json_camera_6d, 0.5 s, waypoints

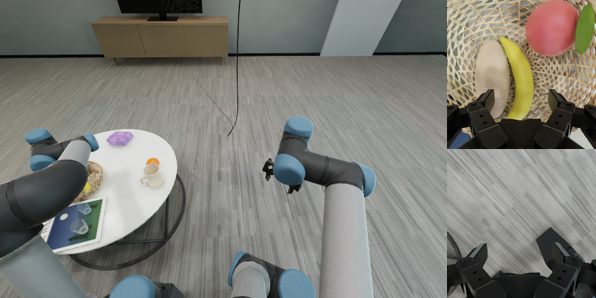R 214 139 744, 0 70 71, 76 46 -46, 85. L -745 147 974, 0 70 72, 48 -63 61, 72. Camera 881, 0 -70 -72
{"right": {"position": [0.214, 0.139, 0.744], "rotation": [0.652, -0.540, 0.532, 0.758, 0.462, -0.461], "gripper": 0.085}, "left": {"position": [-0.745, 0.147, 0.974], "rotation": [-0.877, -0.347, 0.332, 0.480, -0.627, 0.614], "gripper": 0.072}}

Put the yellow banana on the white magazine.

{"right": {"position": [0.214, 0.139, 0.744], "rotation": [0.652, -0.540, 0.532, 0.758, 0.462, -0.461], "gripper": 0.085}, "left": {"position": [-0.737, 0.171, 1.015], "rotation": [-0.870, -0.355, 0.341, 0.492, -0.622, 0.609], "gripper": 0.046}}
